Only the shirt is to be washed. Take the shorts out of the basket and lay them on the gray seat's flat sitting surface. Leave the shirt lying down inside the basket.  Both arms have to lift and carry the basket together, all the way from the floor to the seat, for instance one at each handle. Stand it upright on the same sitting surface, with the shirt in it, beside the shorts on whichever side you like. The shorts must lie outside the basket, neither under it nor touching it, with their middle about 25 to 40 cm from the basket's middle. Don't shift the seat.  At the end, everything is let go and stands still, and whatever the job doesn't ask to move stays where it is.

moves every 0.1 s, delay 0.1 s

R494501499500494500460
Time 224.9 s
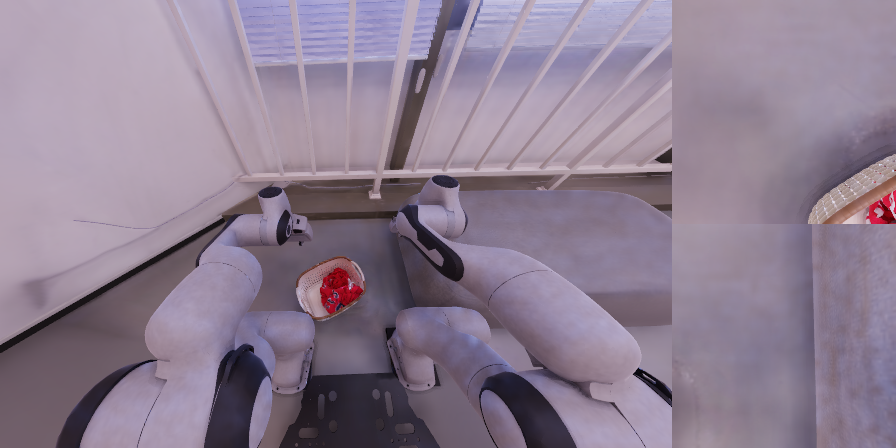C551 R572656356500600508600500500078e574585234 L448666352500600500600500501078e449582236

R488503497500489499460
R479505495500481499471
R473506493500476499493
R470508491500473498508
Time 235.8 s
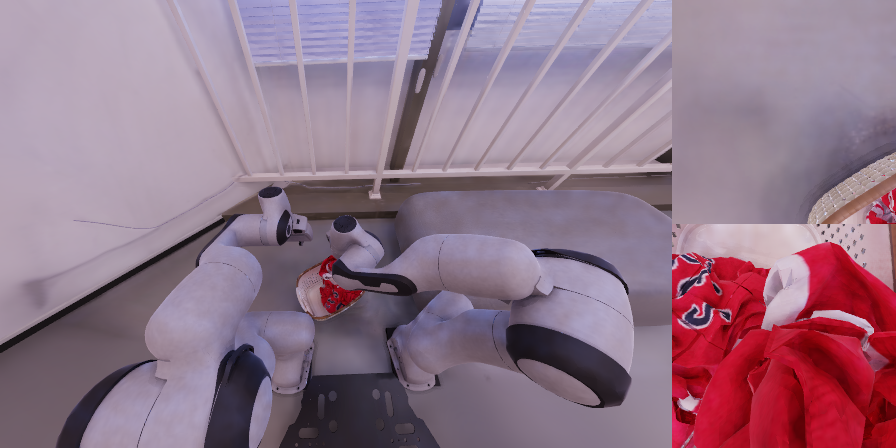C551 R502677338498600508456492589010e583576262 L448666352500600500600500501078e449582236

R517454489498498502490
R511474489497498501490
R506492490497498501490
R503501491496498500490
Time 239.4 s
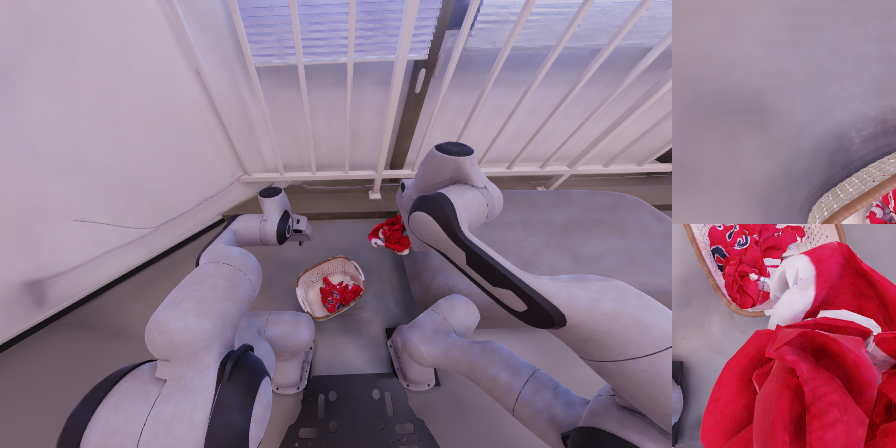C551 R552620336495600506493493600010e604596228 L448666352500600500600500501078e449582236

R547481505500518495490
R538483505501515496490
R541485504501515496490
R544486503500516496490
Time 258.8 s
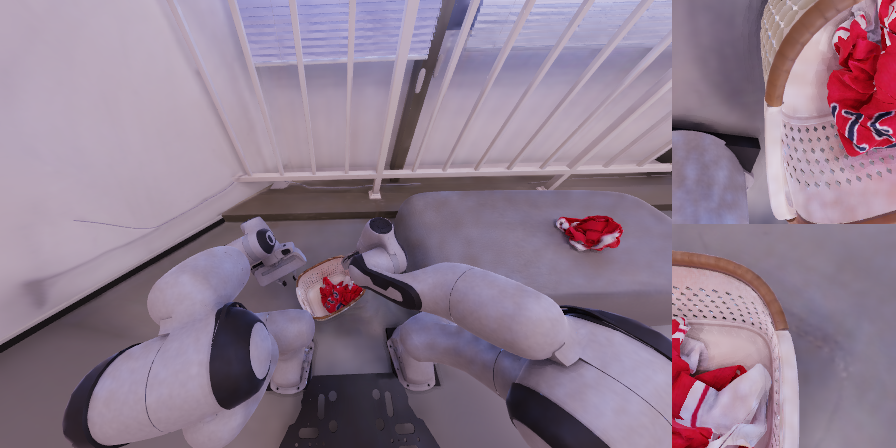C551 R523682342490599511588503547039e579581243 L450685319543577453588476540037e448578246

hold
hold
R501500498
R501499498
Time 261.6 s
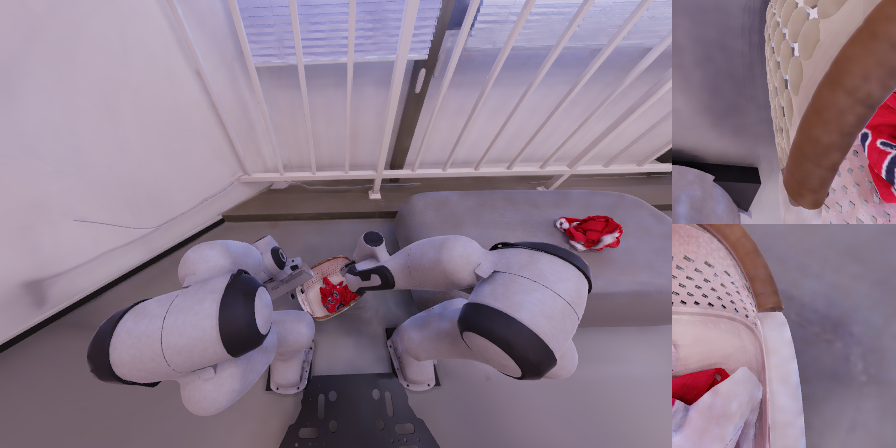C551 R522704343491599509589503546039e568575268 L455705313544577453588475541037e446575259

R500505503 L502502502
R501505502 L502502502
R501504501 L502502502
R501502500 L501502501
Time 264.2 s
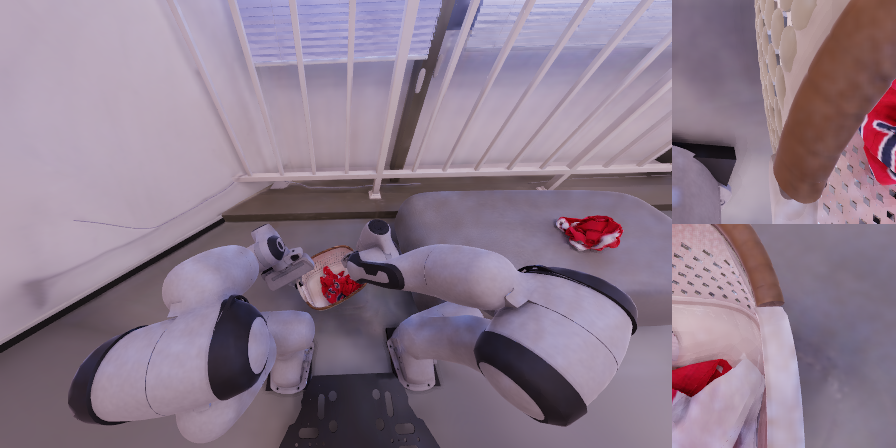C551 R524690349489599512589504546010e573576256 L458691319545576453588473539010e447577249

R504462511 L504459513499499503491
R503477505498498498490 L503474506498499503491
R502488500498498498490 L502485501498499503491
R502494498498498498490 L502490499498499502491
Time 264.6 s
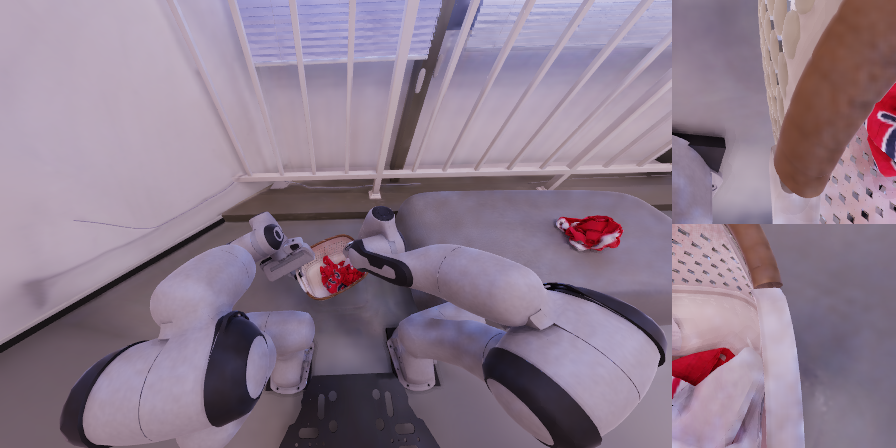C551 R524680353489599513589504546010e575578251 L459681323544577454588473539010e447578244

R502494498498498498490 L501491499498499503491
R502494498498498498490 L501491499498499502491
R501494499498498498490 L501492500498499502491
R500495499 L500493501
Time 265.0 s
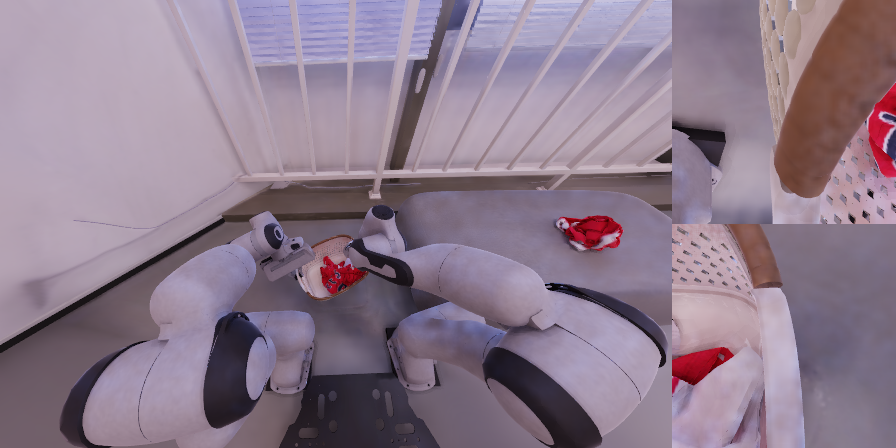C551 R525679353489599511589504546010e575578250 L459680322543577453588474539010e447579244

R499497499 L499496501
R499500498 L498498501
R499501497 L498500501
R499502497 L498501501
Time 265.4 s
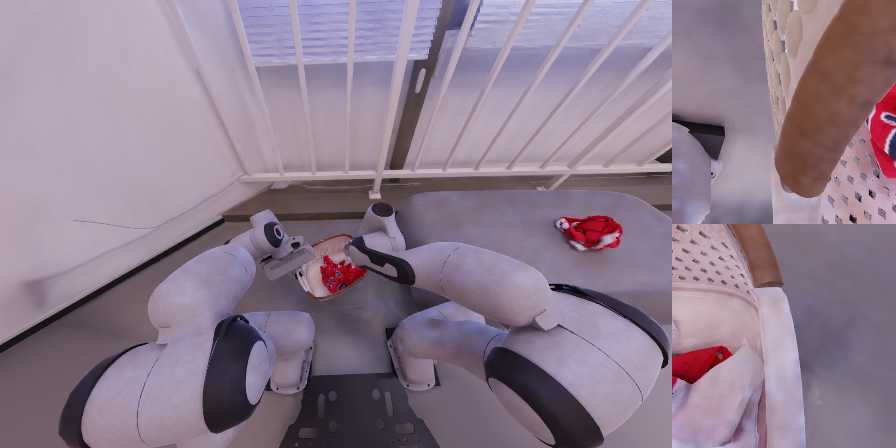C551 R525678353490599511588504547010e575578250 L460678322543577453588475540010e447579243

R499502497 L498501501
R499502497 L498501501
R499502498 L498501501
R499502498 L498501501
R499502498
R499501498
R500501499
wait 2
R504489501 L503489503
R507478502 L507478504
R514459505 L514459506
R519444508 L520444508
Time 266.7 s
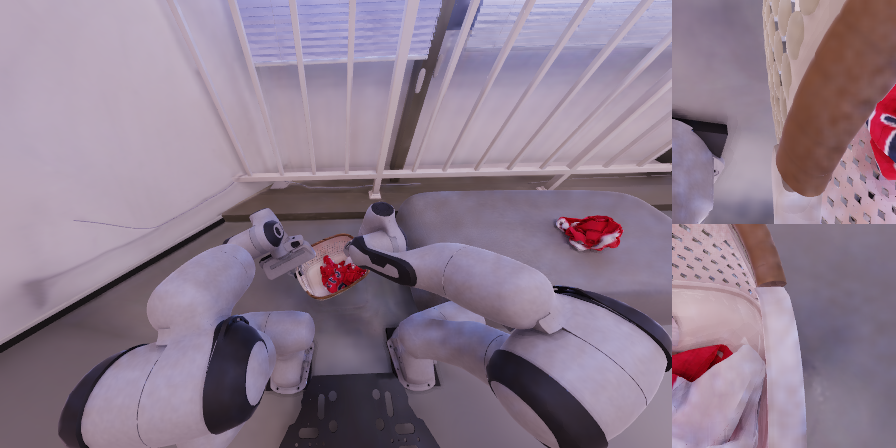C551 R525676352490599510588504547010e576578249 L460676323542577452589476540010e447579242

R525431511 L526431509
R528423512 L530424509
R530420512 L532421509
R530420513 L532421509
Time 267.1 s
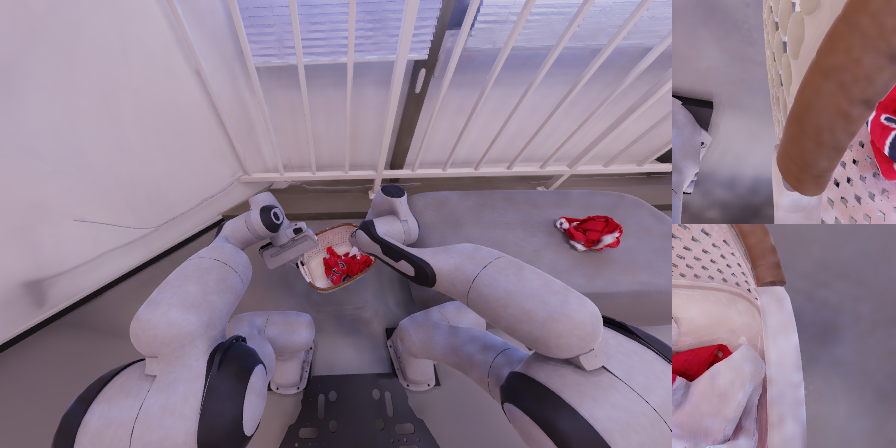C551 R531658354490599510589504546010e580581241 L465657325542577452589476539010e448581238

R531421513 L532422509
R531422514 L532423510
R535425515 L536426511
R539426516 L540428512
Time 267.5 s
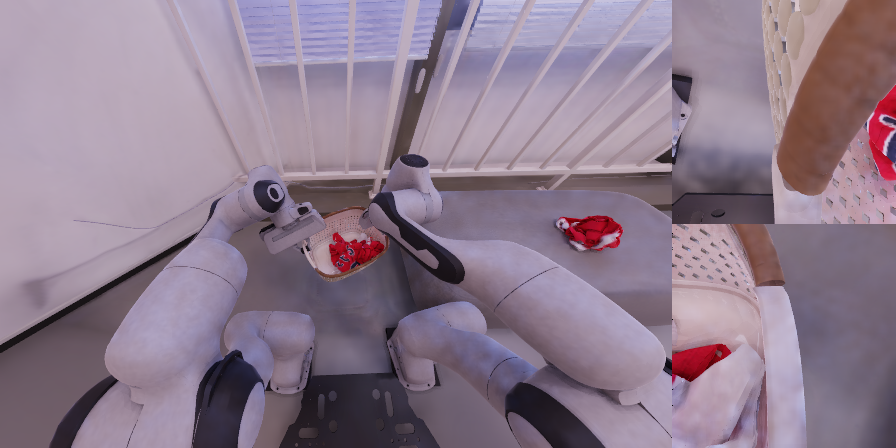C551 R538635357490599511589504546010e581583237 L473634327542578454589476539010e447582235

R547431517 L548433513
R553435518 L553437514
R553448517 L554450514
R551459517 L551461514497500500491
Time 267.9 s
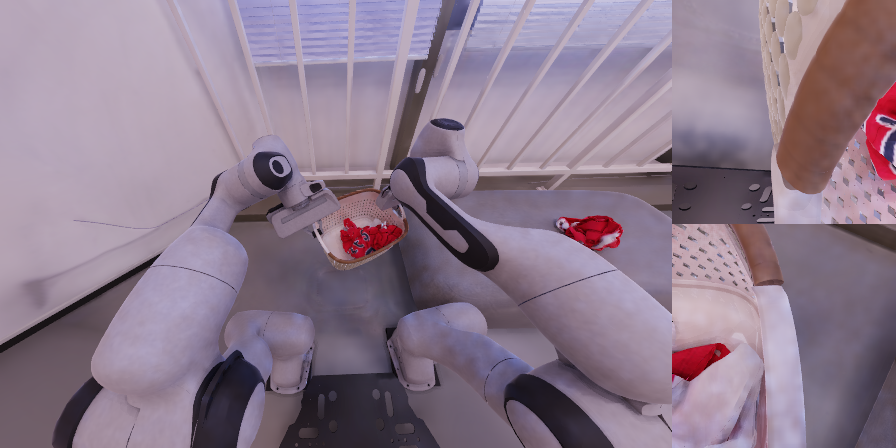C551 R551615359490599512589504546010e581583237 L485614329542579456588475539010e447581238

R548468516 L548470513497500500491
R536478514 L536480510496499499491
R538481513 L538484509497499499491
R542483512 L542486509497499499491
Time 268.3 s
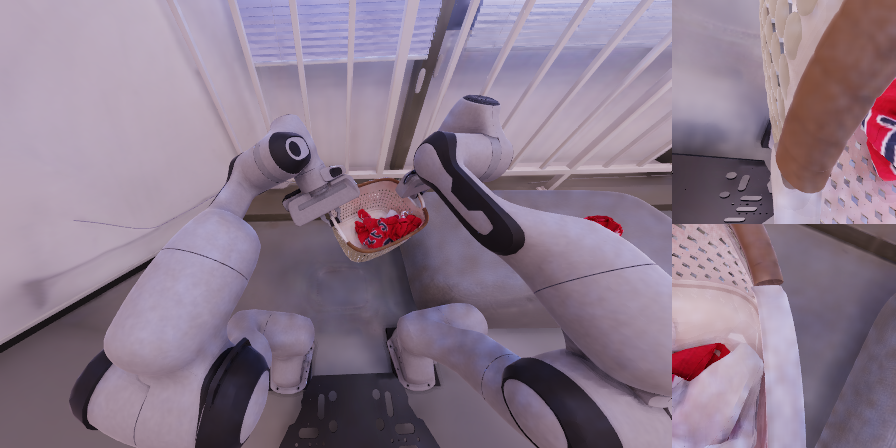C551 R563606361489599511589504546010e582582240 L498606332542579455589476539010e448579243

R549482512 L549486509
R542485511 L542489508
R545488510 L544492508
R547490510 L546495508
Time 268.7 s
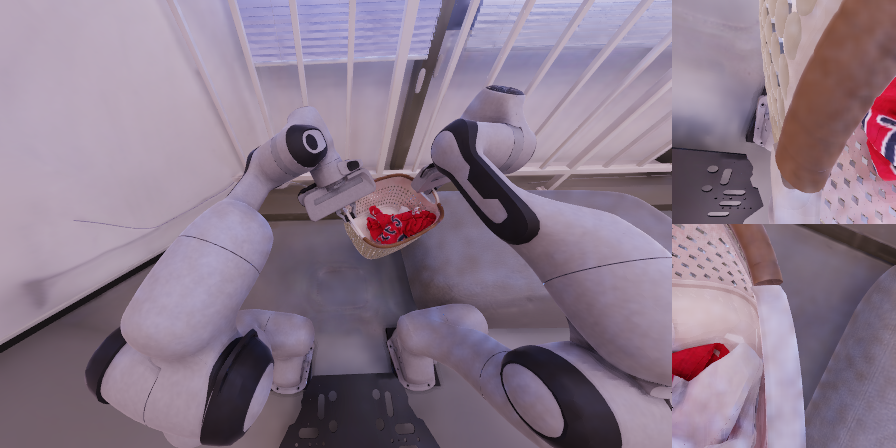C551 R574603363489599511588504546010e582581242 L509602333542579455589476540010e450578247

R552491510 L552496508
R544492509 L543497507
R545493509 L545498506
R547494509 L546499506
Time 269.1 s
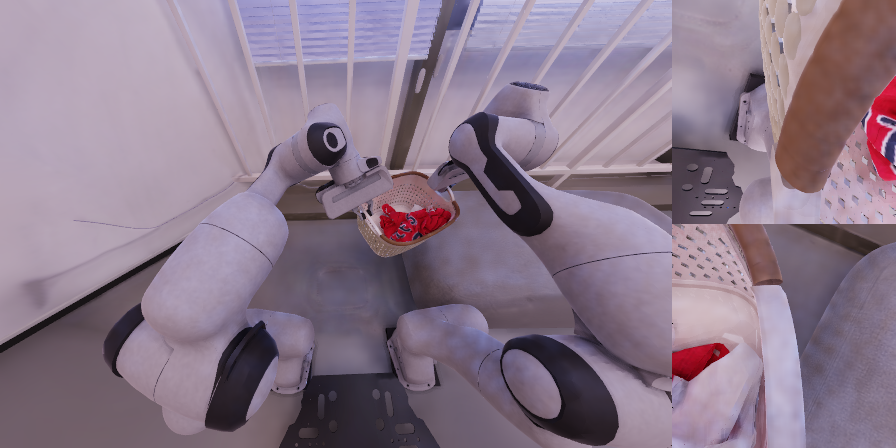C551 R586602364489599511588505546010e583580244 L521601334542579455589476540010e451576252

R553494509500498499490 L552499506
R545494507 L544499505
R547495507 L546499505
R549494507 L547499506497500498491
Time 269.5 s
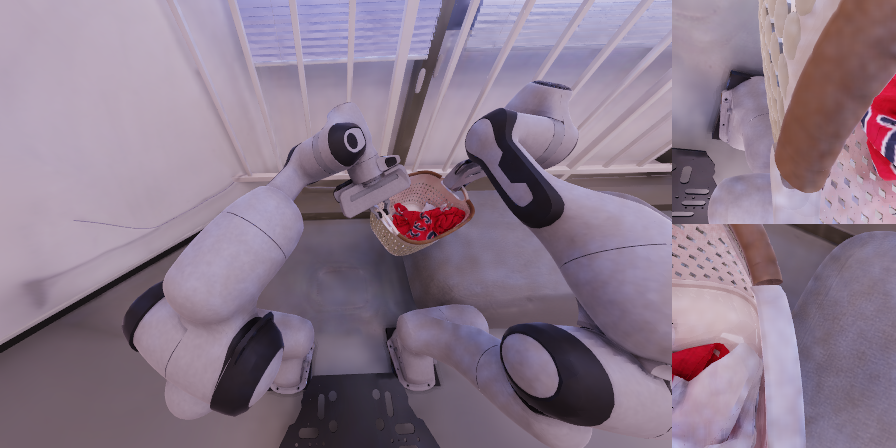C551 R597602366489599510588505547010e584580246 L532601335542579455588476540010e453576257

R554494507 L553499506497500498491
R546494507 L545499505497500498491
R548494506 L546499505497500498491
R550494507 L548499506497500498491
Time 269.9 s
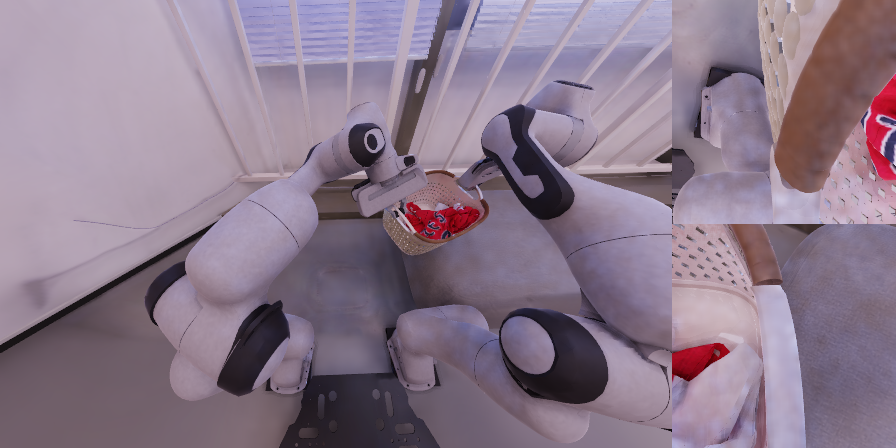C551 R609603367489599510588505547010e585579250 L544601336542579455588476540010e455575263

R555494507 L553499506
R547494506 L545499505
R549494505 L547500505
R550494506 L549500505
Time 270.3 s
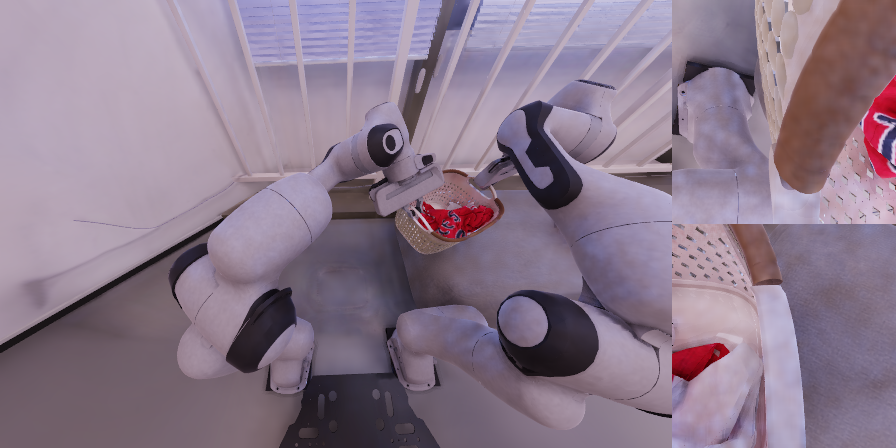C551 R621603368489599510588505547010e585578254 L556601337543578455588475541010e458575270

R555494506 L554501506
R547494505 L545501505
R549494505 L547501506
R551494506 L548501506
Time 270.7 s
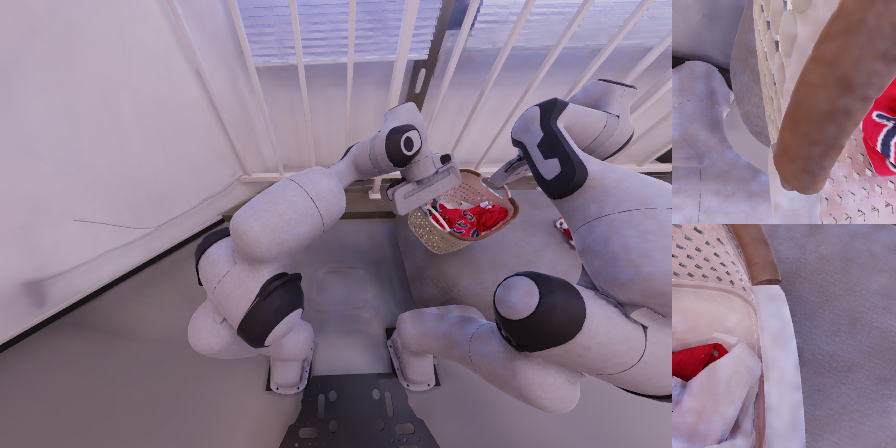C551 R633603369489599510588505547010e586577259 L568601338544578455588475541010e461576278

R556494506 L554501506
R547494505 L545501506
R549494505 L547501506
R551494506 L549501507
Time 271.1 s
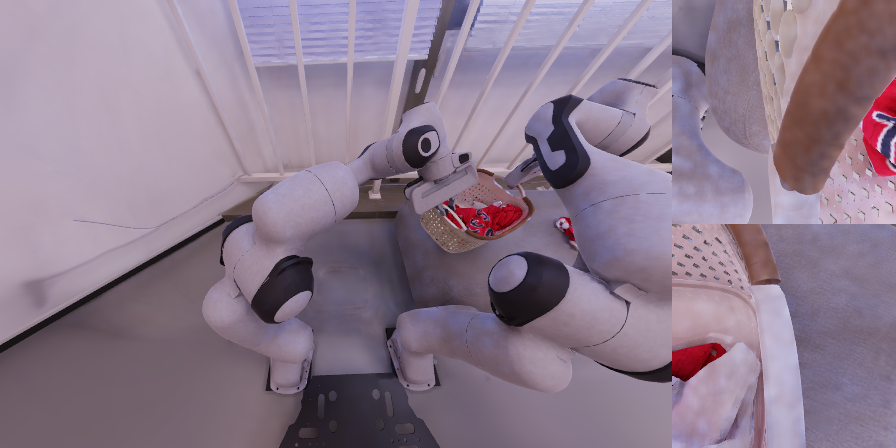C551 R644603370490599510588504547010e587576266 L580602339544578454588475541010e466578287

R556494506 L554501507
R549494505 L546501505
R551496504 L548504505
R552498505 L550507506
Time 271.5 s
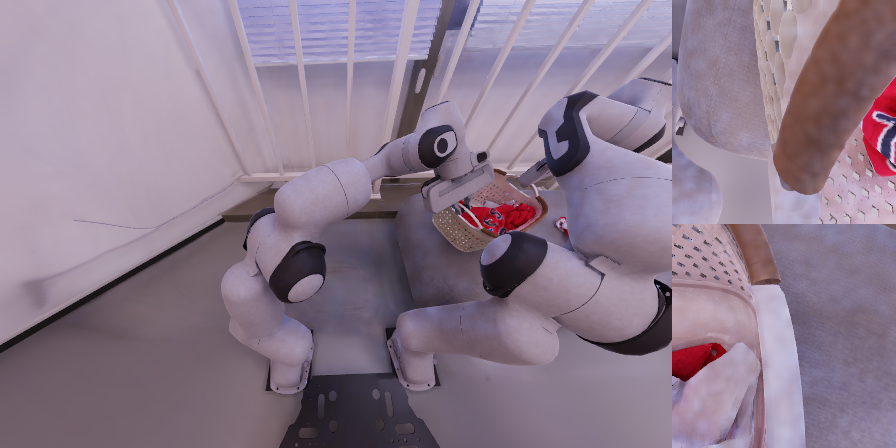C551 R656603371489599510588505547010e588576275 L591602340543578455588475541010e472582296

R555500505 L553508506
R549500504 L547508504
R542506503 L540514504
R533509503 L531518503
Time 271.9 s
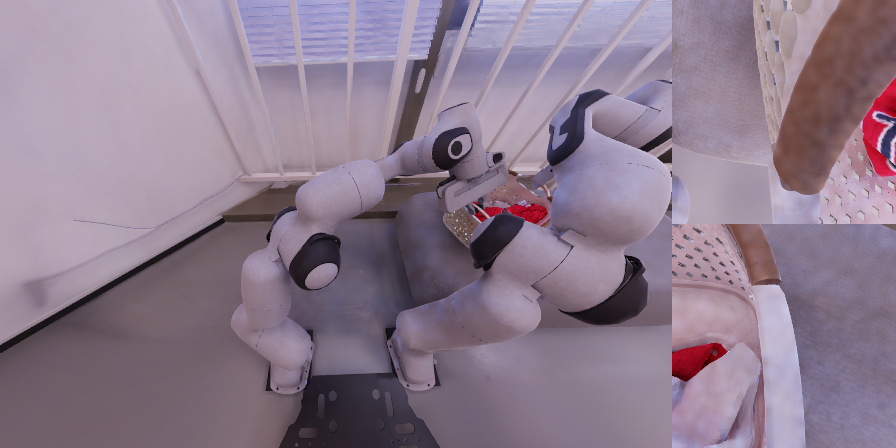C551 R667605372489599510588505547010e588577286 L602603341543578455588475541010e480588303

R527511502 L525519502
R523510502502498499490 L521519501
R521508500503498499490 L519517500
R519506499503498499490 L518515499
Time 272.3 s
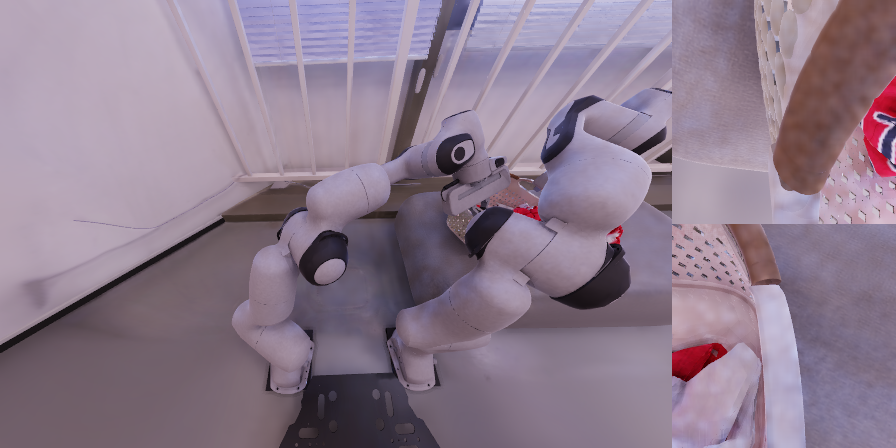C551 R672610373489599508588506547010e589578291 L607608342543577453588476541010e483592307

R518505498503498499490 L517514499
R518505498503498499490 L516514499
R518506498503498499490 L516515499
R518508498503498499490 L516516499
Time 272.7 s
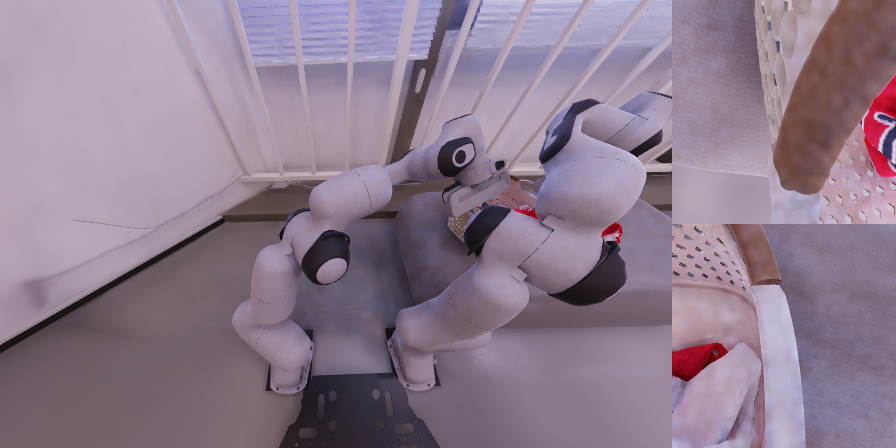C551 R673611373490599508588506547010e589578293 L609610343543577453588476541010e484593307

R517507498503499499490 L516515499
R517506498503499499490 L515515499
R516506498503499499490 L515514498
R516506498503499499490 L514514498
R516506498503499499490 L514514498
R516506498503499499490 L514514498
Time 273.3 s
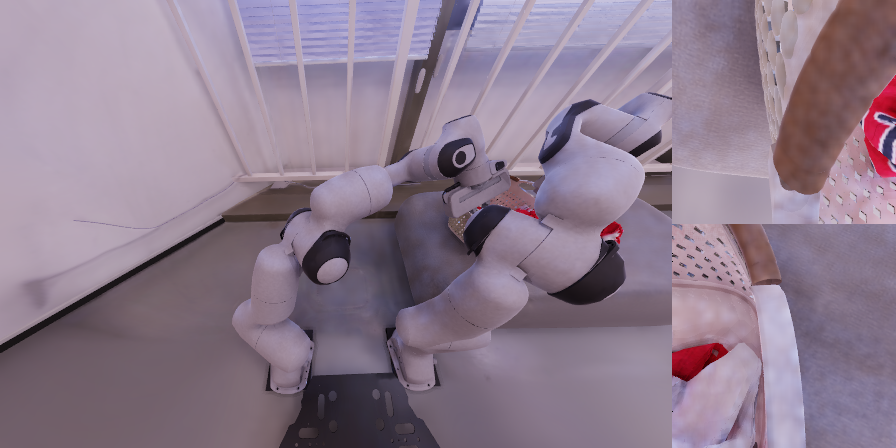C551 R674612373490599508588505547010e590578293 L609610343543577453588476541010e485593308

R516505498503499499490 L514514498
R514506498 L512513499
R512506499 L510514499
R510506500 L509514499
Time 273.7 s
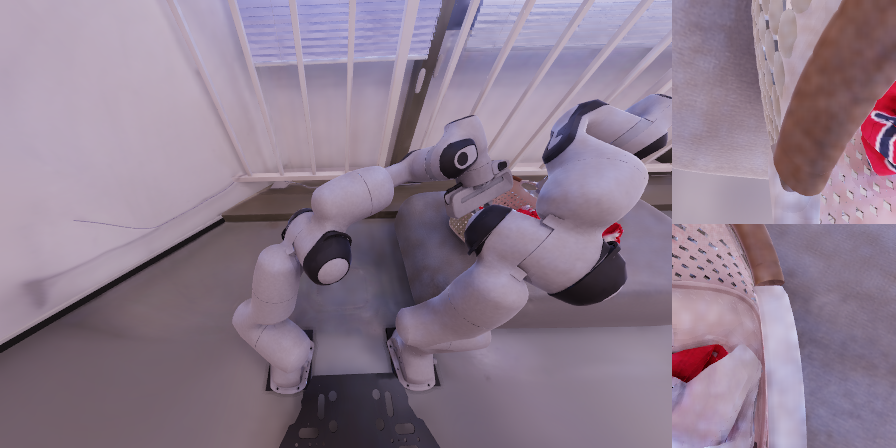C551 R675612373488599511588505548011e590578293 L611610342544577454588475541010e485593308

R510506500 L508514499
R510506500 L508514499
R510506500 L508514499
R510506500 L508514499
R510506500 L508514499
R510506500 L508514499
R510506500 L508514499
R509506500 L508514499
R509506500 L508514499
R505504500500500498532 L504508499500500502534
R500502499500500498532 L500502499500500502534
R500502499500500498528 L500502499500500502529
R498499499499500498506 L500500497500501501508
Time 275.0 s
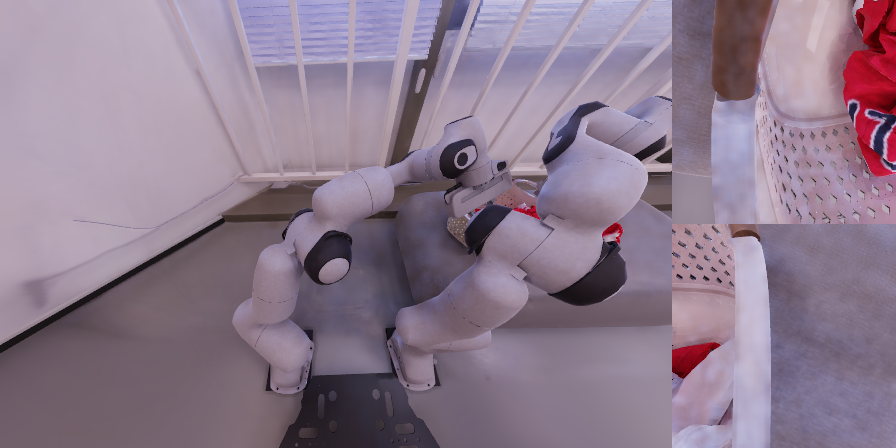C551 R676613373489599511587504549040e590578293 L611611343544577454587475542040e486594308

R498491499 L498493497
R498485498 L496488498
R499475498 L490477501
R499466497 L484469503
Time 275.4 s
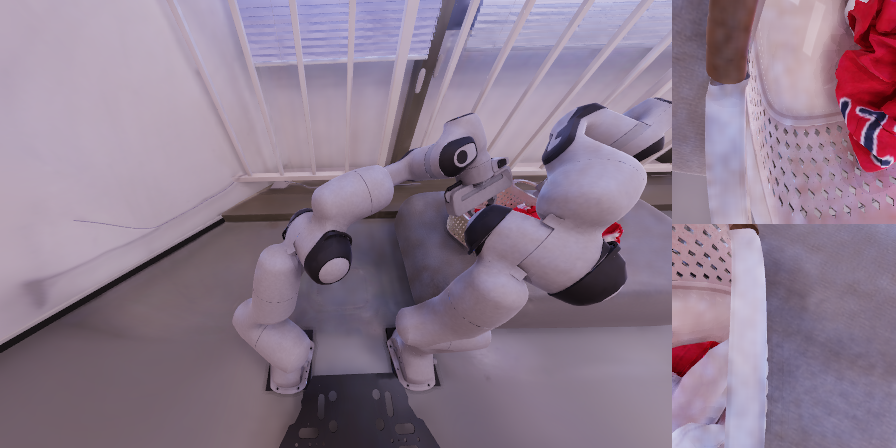C551 R676613373489599511587504549041e590578293 L611608344545577455587474543043e486594308

R498459495 L473468502499502502500
R499457494 L464471499499502502500
R499459495 L459477496499502503500
R499469498 L464483491498503502500
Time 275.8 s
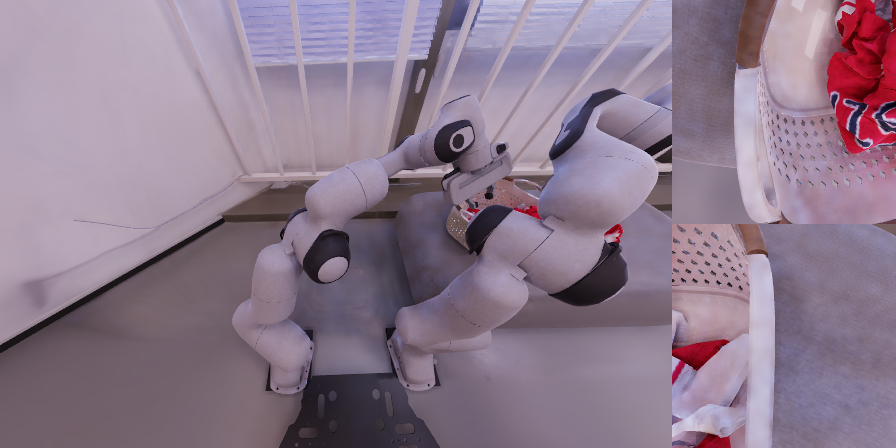C551 R676604371490599512587502549041e590578293 L605599347546577456586473543043e484593308

R499474499 L466487488498503502500
R499477500 L469492485499504502500
R499479499 L471495485499505502500
R498480499 L473497486499505502500
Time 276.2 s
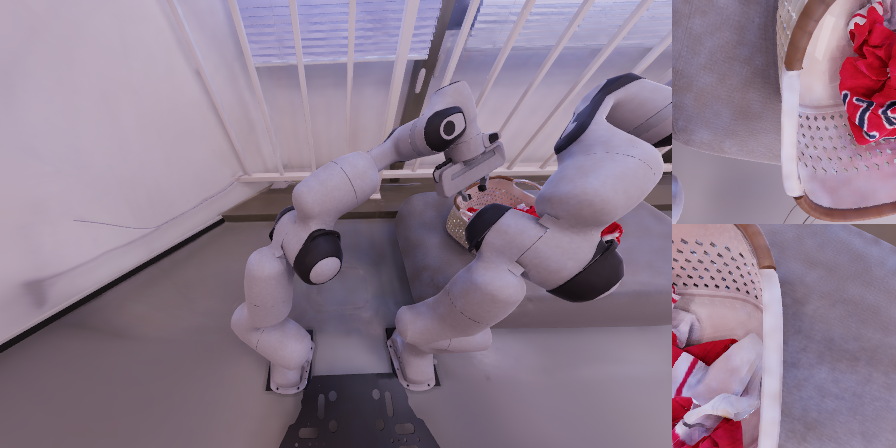C551 R677597370490599512587502550041e591579295 L597593348546577456586474544043e479589306

R498481499 L476498486499504502500
R498483499 L479500487499504501500
R498484499 L480500487499504501500
R497486499 L481501487498504501500
